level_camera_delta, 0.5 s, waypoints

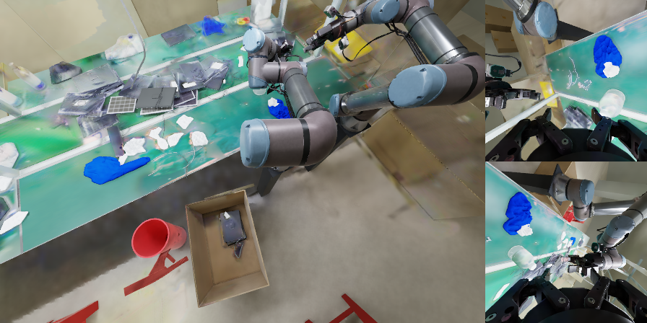R 291 581 816, -89 37 -27, -18 -83 -53, 87. L 190 633 806, 50 66 56, -73 67 -14, 88. Camera 1728, 0 93 38, 100 0 0

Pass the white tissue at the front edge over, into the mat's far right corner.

R500500500500500500500 L511648484446454512499
